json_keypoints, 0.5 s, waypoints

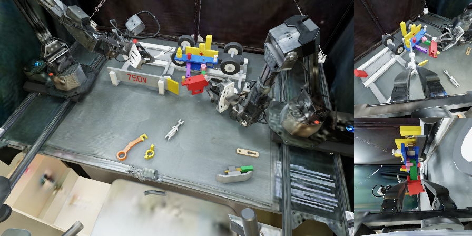R 65 -114 96, 67 74 2, 3 -1 -100, 38. L 50 96 182, 58 -58 -57, -71 -71 0, 10. Camera -563 -161 708, 57 15 -81, 25 -97 -1
{"right": {"points": [-15.4, -203.7, 94.5, 63.7, -114.1, 125.6, 65.6, -114.6, 67.2]}, "left": {"points": [-19.4, 165.7, 249.8, 39.5, 85.1, 181.6, 60.8, 106.3, 181.5]}}

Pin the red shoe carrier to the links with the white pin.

{"right": {"points": [-30.5, -189.8, 96.5, 57.3, -108.2, 119.3, 58.3, -109.0, 74.5]}, "left": {"points": [-19.3, 165.8, 250.0, 43.0, 88.6, 181.7, 57.2, 102.7, 181.6]}}
